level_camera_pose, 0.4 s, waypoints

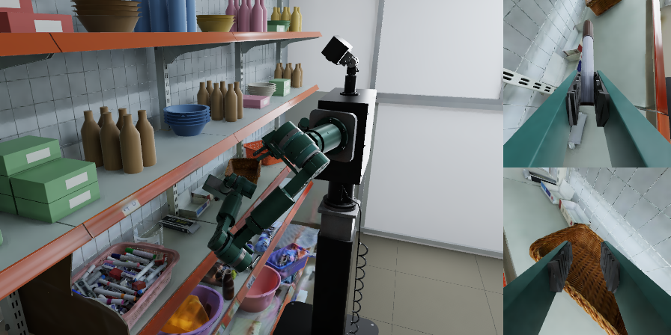R 30 630 1900, -84 46 -30, -50 -42 76, 32. L -141 647 1416, -24 57 78, 87 49 -9, 14. Camera 779, 0 34 94, 100 0 0
R508658725416546470450458576032 L465662604476557578587549491014

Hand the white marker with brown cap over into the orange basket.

R504657714419545464444453568033 L469662614479556580583553485000
